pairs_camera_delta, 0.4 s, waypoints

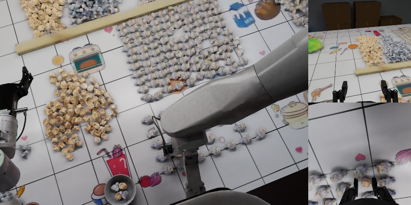R 65 134 870, 0 36 93, -98 18 -7, 29. L -353 -66 798, -18 -79 59, 98 -18 5, 70. Camera 877, 0 -36 -93

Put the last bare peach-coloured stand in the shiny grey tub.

R: position x=+0 y=-2 z=-6 grip=-29
